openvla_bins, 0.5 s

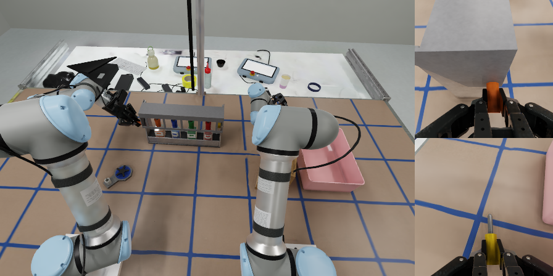R 394 -93 1242, 54 41 73, 25 76 -61, 18. L -343 -75 1087, 63 51 58, -6 78 -62, 20. Camera 949, 1 -63 -78

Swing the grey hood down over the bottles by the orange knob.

128 128 128 128 128 128 0 120 118 118 128 128 128 104
